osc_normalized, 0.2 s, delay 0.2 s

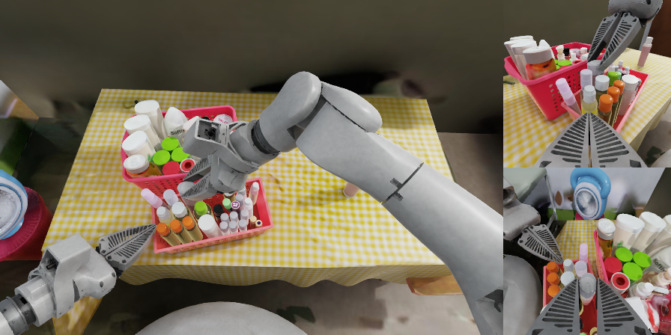R 547 9 152, 6 64 -77, 100 -10 0, 30. L 478 102 95, 62 -58 -53, -68 -73 0, 0. Base. Camera 273 -110 716, 48 -2 -88, -8 -100 -1

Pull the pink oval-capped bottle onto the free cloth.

[-0.003, 0.001, 0.061, -0.002, -0.001, -0.005, 0.60, 0.000, 0.000, 0.000, 0.000, 0.000, 0.000, 1.00, 0.000, 0.000, 0.000]
